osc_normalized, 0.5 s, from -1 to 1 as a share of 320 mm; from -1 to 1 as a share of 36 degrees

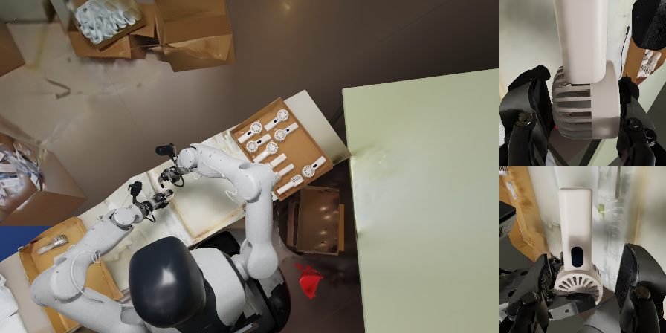R 472 -28 209, 12 70 -70, 0 -71 -71, 59. L 405 0 180, 20 -67 -71, 14 -70 70, 53. Camera 102 -268 1490, 19 -9 -98, -47 -88 -1

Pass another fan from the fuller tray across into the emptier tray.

[-0.146, -0.409, -0.001, -0.230, 0.186, -0.486, 0.00, -0.026, 0.359, 0.033, 0.088, 0.105, 0.244, 0.79]
